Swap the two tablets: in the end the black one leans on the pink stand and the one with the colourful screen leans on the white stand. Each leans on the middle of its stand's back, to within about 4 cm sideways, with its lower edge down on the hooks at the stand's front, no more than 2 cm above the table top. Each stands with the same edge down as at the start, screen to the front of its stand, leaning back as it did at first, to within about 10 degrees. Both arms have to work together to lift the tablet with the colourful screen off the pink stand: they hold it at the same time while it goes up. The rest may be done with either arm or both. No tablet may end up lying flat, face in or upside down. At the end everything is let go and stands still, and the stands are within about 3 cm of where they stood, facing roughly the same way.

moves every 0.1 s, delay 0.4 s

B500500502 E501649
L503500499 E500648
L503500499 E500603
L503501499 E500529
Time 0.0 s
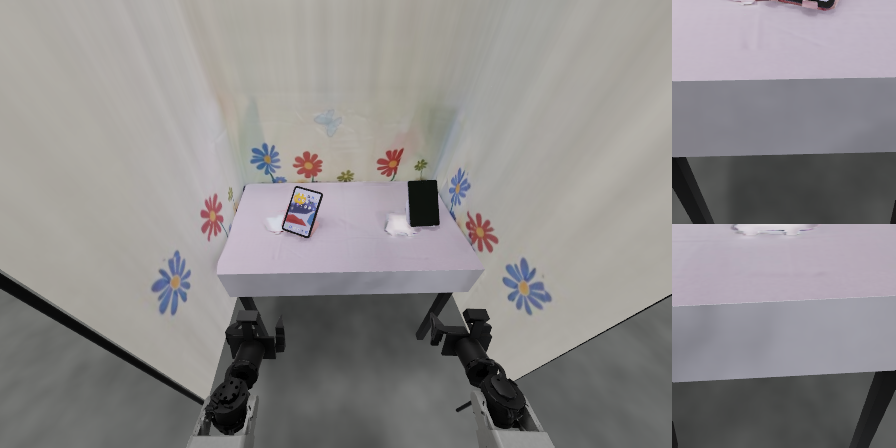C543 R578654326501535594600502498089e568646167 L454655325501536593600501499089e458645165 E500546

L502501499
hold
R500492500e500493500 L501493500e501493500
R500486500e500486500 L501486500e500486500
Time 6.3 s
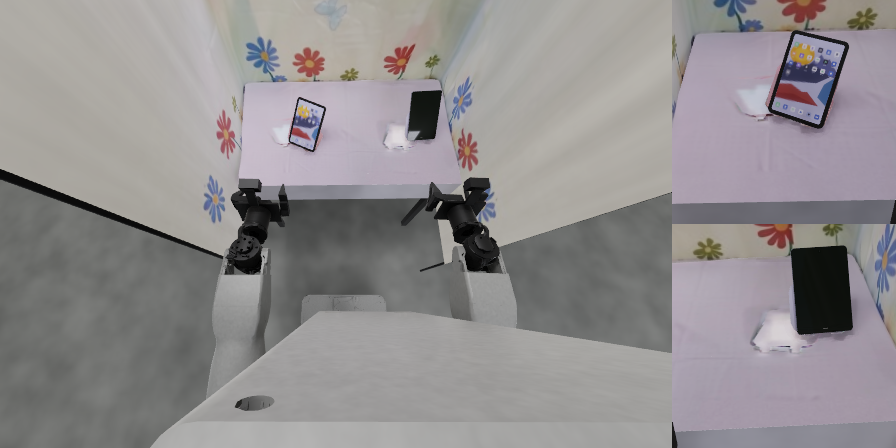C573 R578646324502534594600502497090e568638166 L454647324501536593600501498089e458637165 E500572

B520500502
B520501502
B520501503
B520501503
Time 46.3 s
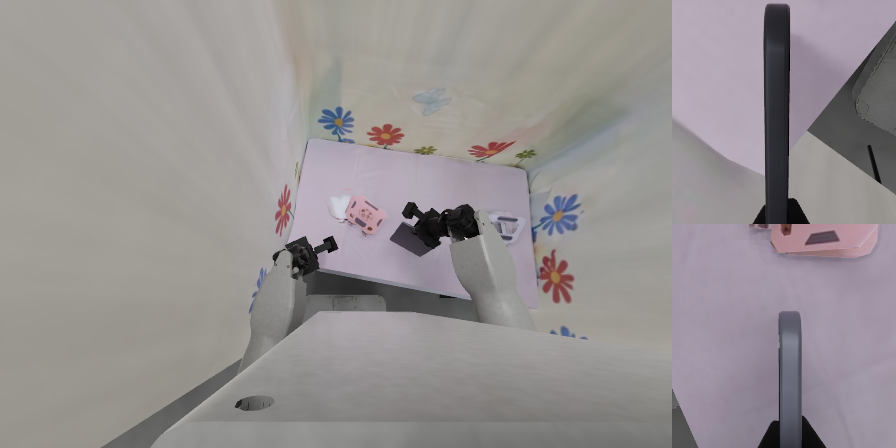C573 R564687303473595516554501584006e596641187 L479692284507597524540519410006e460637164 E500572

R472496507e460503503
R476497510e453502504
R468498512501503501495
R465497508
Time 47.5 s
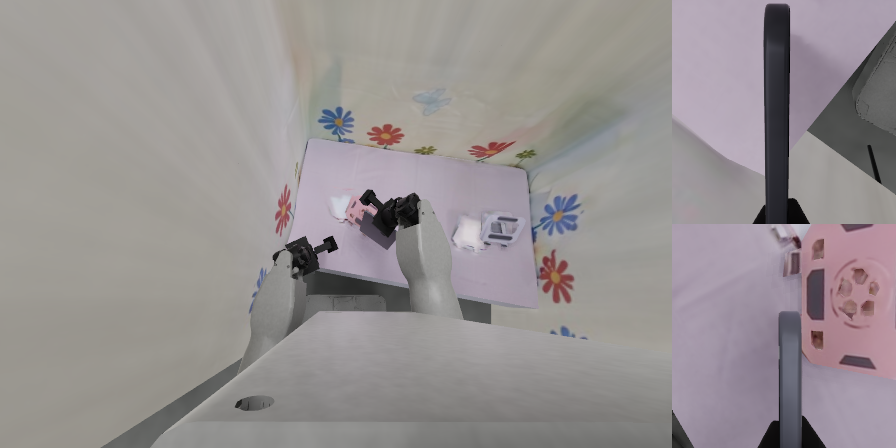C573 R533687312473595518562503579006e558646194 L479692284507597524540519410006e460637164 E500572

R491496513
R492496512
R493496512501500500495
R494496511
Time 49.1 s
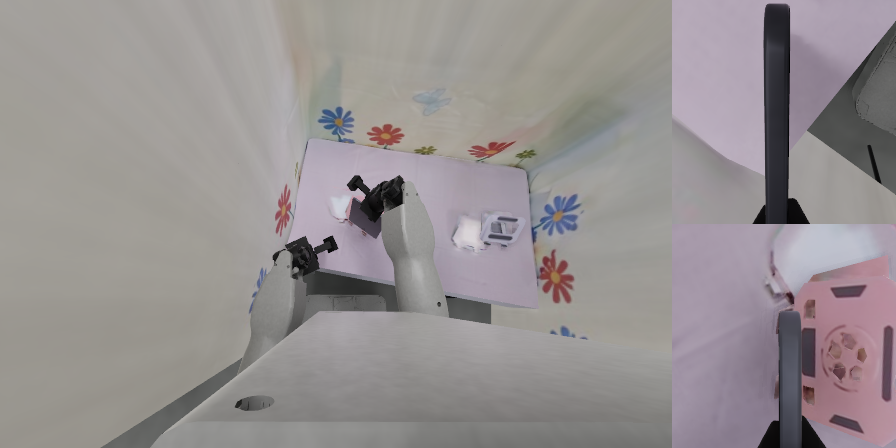C573 R525687323472594518561504579006e551646206 L479692284507597524540519410006e460637164 E500572

hold
R499504501
R499509501
R499507500e506500502 Le500499500
R499506500
R500509501
R503512502
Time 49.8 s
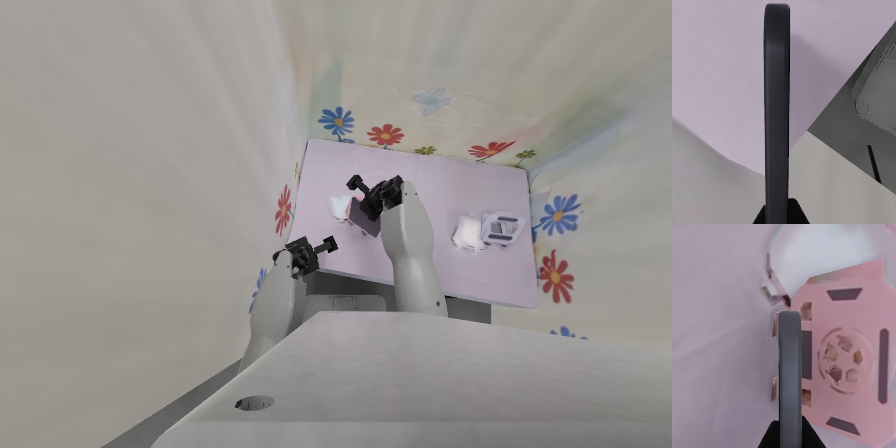C573 R525688323473594519562502579006e550646206 L479692284507597524540519410006e460637164 E500572

R501510500
R500507500
R499506501
R499507501
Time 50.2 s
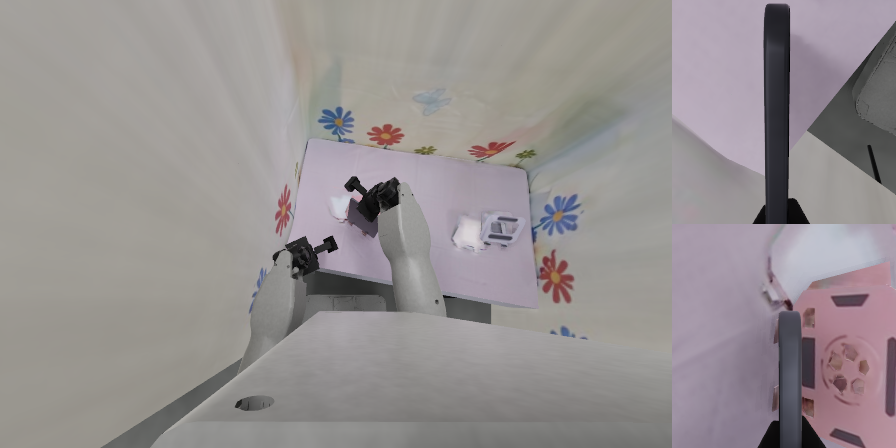C573 R524691324472594519561503579006e551646206 L479692284507597524540519410006e460637164 E500572

R499507501
R500504501
hold
hold
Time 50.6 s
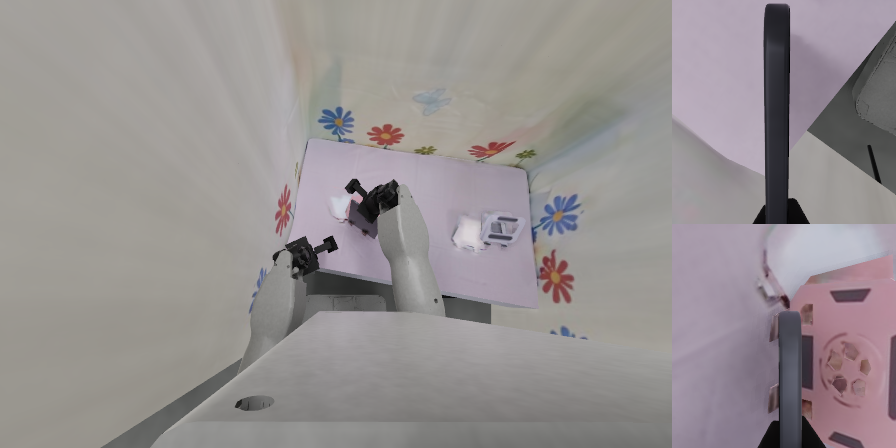C573 R524695324473594518561502579006e550646206 L479692284507597524540519410006e460637164 E500572

hold
hold
hold
hold
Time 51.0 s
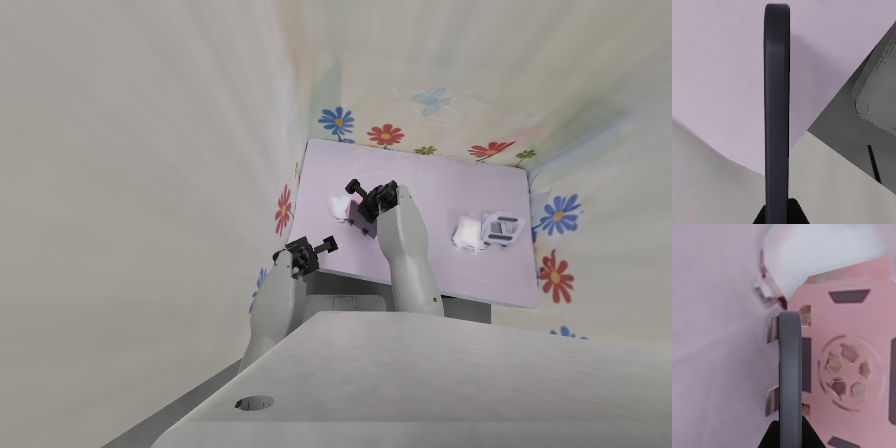C573 R524696325473594519562502579006e550646207 L479692284507597524540519410006e460637164 E500572

hold
R500500500499500501514
R500500501500500500509
R502501503500500499522
R505501504501500499514
R509503507502500498525
R511504508502500497518
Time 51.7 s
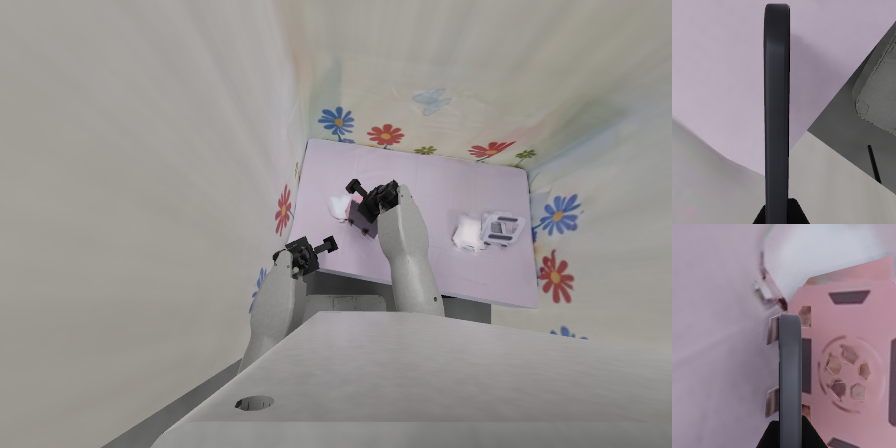C573 R524696325472594518561503579011e550646207 L479692284507597524540519410006e460637164 E500572

R513507511502500497527
R514508514503501497519
R516510515503501497526
R514511514503500496517e512501509
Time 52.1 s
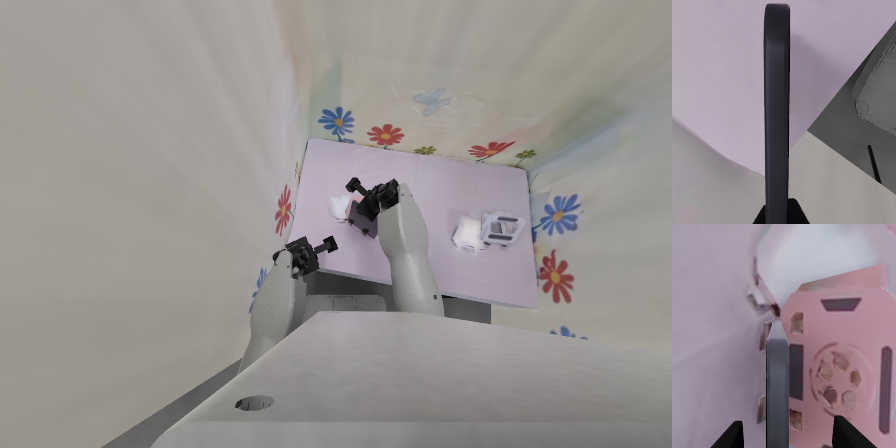C573 R525697327472594520561501579040e550646208 L479692284507597524540519410006e460637164 E500572

R514513515503500496521e514501510
R519514517504500495513
R522514518504501496508
R520516516502501497500
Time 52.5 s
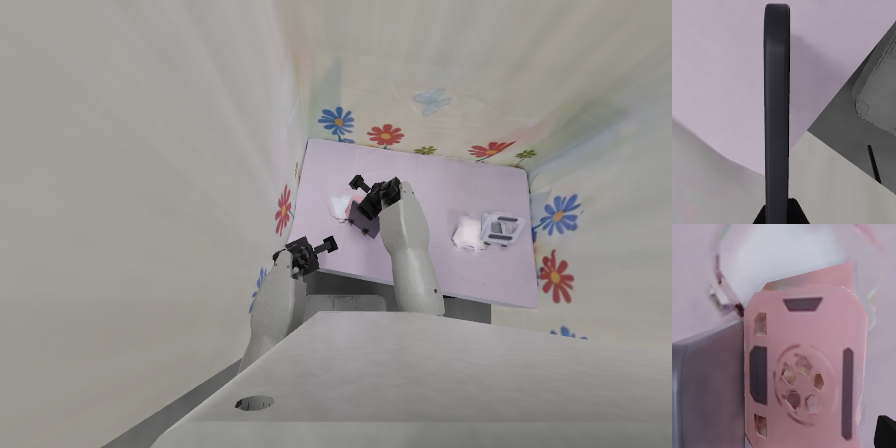C573 R529700332475594524561496579073e550646211 L479692284507597524540519410006e460637164 E500572

R519515519502501497500e514499517
R519513521502500497500e517499520
R519509517502500497500
R514506512
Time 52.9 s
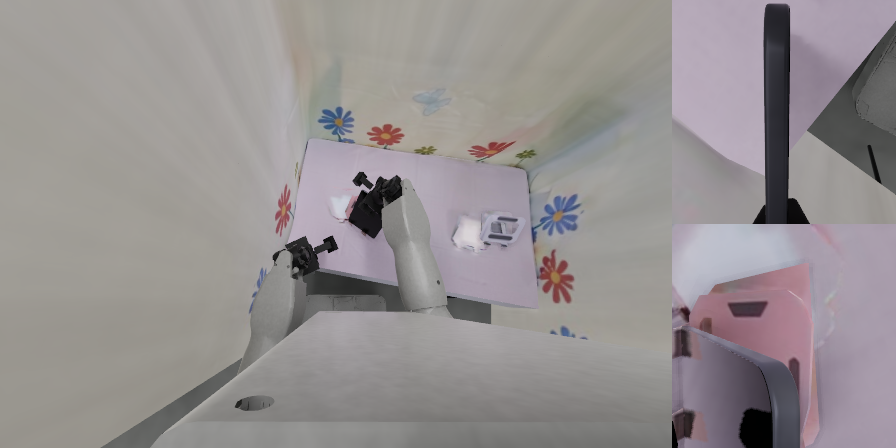C573 R534705339479593529561489579089e554646216 L479692284507597524540519410006e460637164 E500572

R508498505501500498500
R503492500e510500498
R502481498502500498500e512501495
R505474497502501497500
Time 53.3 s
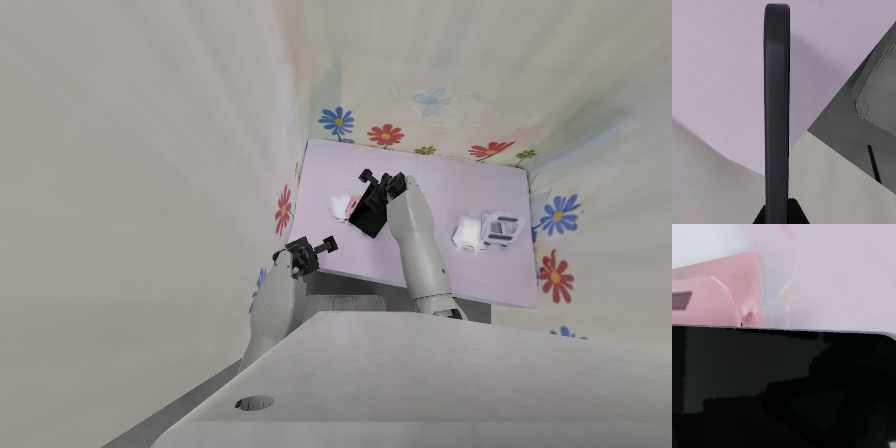C573 R541710347482593532561485578090e558646221 L479692284507597524540519410006e460637164 E500572

R507465496501501497500
R503462492
R502476495
R506492498e499499496
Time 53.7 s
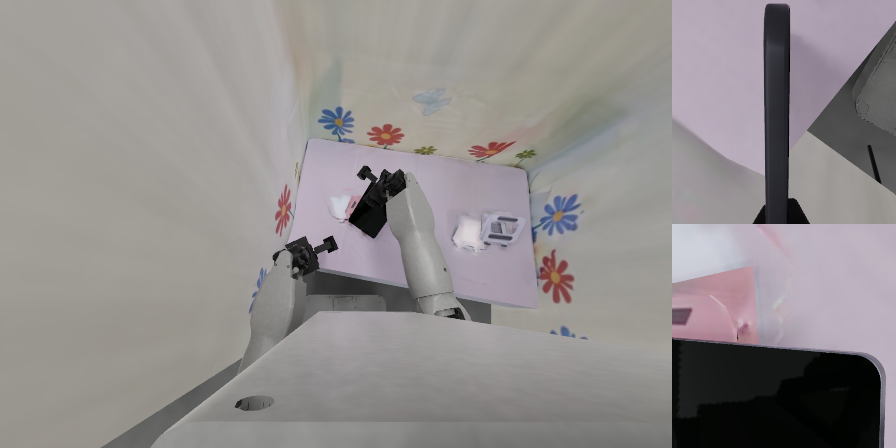C573 R539705348481592534560483578090e560646222 L479692284507597524540519410006e460637164 E500572

R506503497e497499496
R505503497
R502502497
R502501497
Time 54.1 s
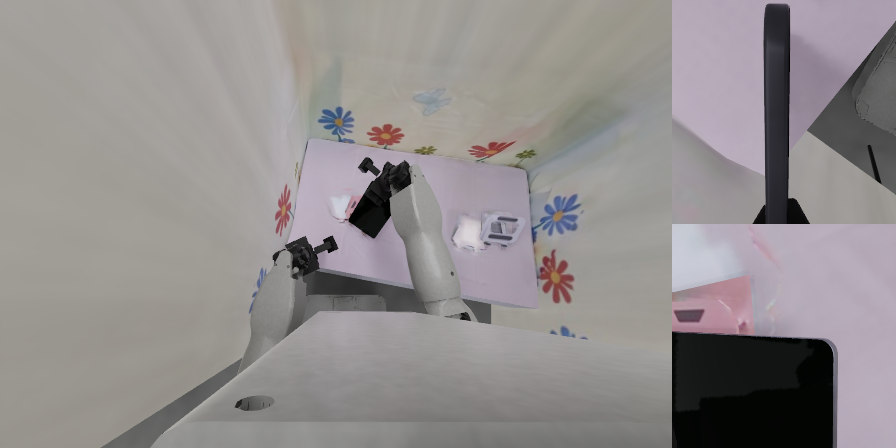C573 R538693347482592535560482578090e562646220 L479692284507597524540519410006e460637164 E500572

R502501497
R502500499
hold
hold
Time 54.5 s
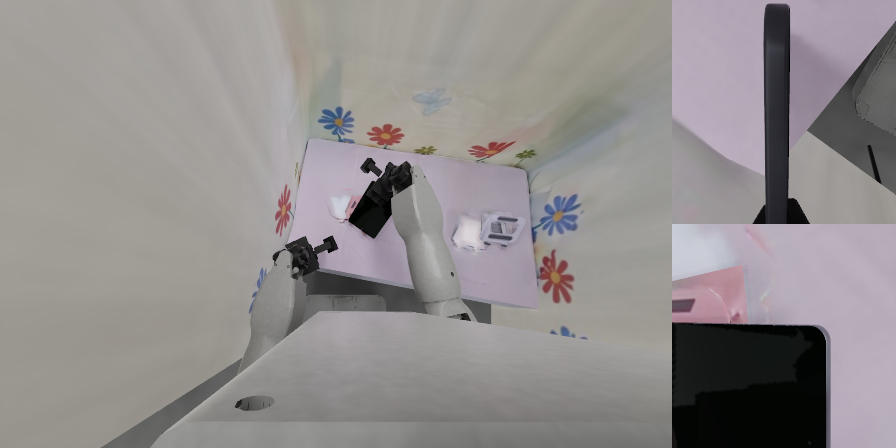C573 R540693347484592535560481578090e562646220 L479692284507597524540519410006e460637164 E500572

R499495502502500500500e501499499
R493484508506499501500e504499499
R485469515512497503500e508499499
R477452521517495506500e512499499
R474437523522494507500e517499500
R467425520525494510500e521499500
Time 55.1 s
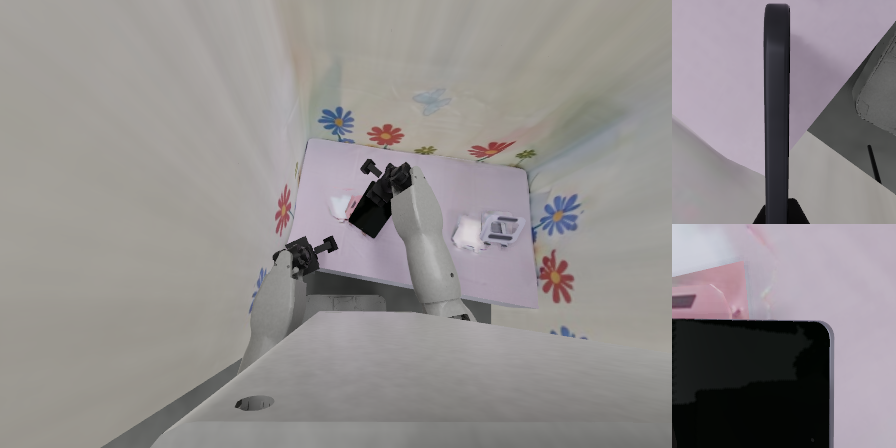C573 R540693347484592536560480577090e563646220 L479692284507597524540519410006e460637164 E500572

R459414512526493512500e523499499
R456407503526493515500e525498500
R455400493526493517500e526498500
R457399481525493519500e527497500
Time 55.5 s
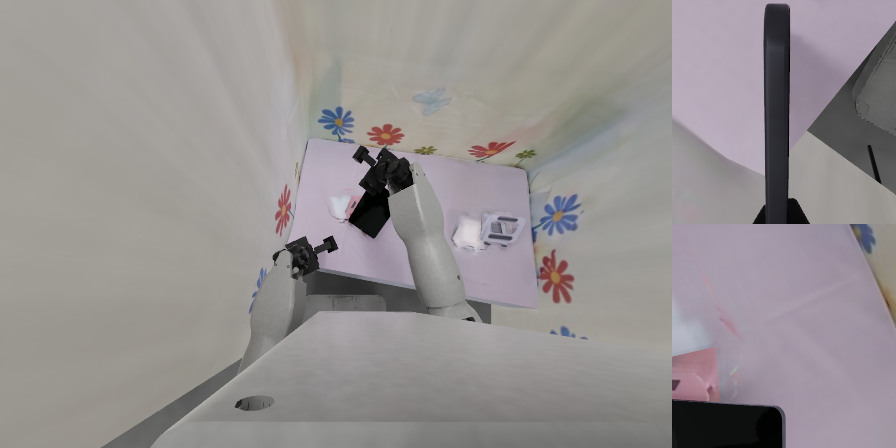C573 R529674354473578556557466574090e567647219 L479692284507597524540519410006e460637164 E500572

R461402471522493521500e527496500
R467409462517494522500e527496500
R475417459514495521500e525495500
R481427457511495520500e523495500
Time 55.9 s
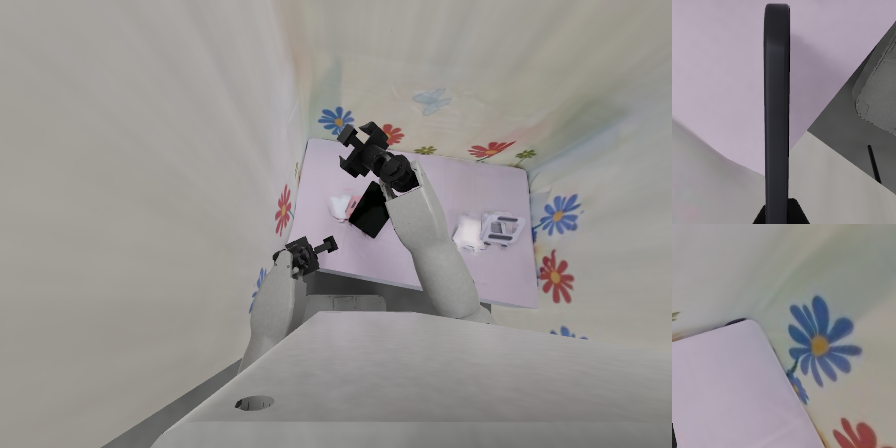C573 R509637354453545576560454565090e576646218 L479692284507597524540519410006e460637164 E500572

R487440460507495518500e520495500
R493453466504496515500e517496500
R497465475503498511500e513496501
R499478485501499507500e508497501
